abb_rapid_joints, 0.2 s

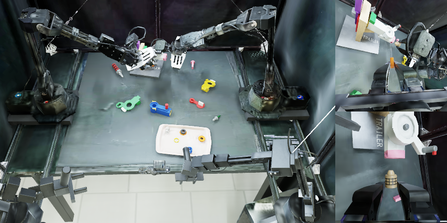R joints -20 12 20 -39 44 16, 230 -87 97, 51 14 -85, 86 -21 47, 20. L joints 5 5 30 71 31 -148, 142 27 149, 54 -56 -63, -7 -78 62, 9. Camera -883 -16 1017, 65 -2 -76, -2 -100 0
T_ROB_R: MoveAbsJ [-20.1,12.5,20.3,-38.6,43.7,16.3], vmax, fine, tool0;
T_ROB_R: g_MoveTo 20.1;
T_ROB_L: MoveAbsJ [5.1,4.5,30.4,70.7,31.5,-147.9], vmax, fine, tool0;
T_ROB_L: g_MoveTo 9.1;

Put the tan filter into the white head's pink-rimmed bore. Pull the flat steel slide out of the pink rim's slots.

T_ROB_R: MoveAbsJ [-20.5,13.4,18.1,-38.4,44.2,15.5], vmax, fine, tool0;
T_ROB_R: g_MoveTo 0.0;
T_ROB_L: g_MoveTo 0.0;
